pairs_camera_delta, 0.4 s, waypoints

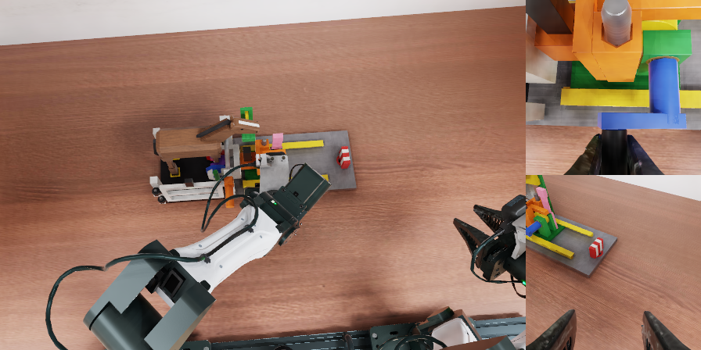R 342 71 714, -48 -57 66, 85 -50 18, 39. L 9 33 881, -11 -23 97, 99 -6 10, 12. Camera 910, 1 -33 -94

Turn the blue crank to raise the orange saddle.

R: position x=+0 y=+0 z=+0 grip=+1 | L: position x=+23 y=-7 z=-17 rotation rx=+1.9 ry=+3.1 rz=-0.6 grip=-12
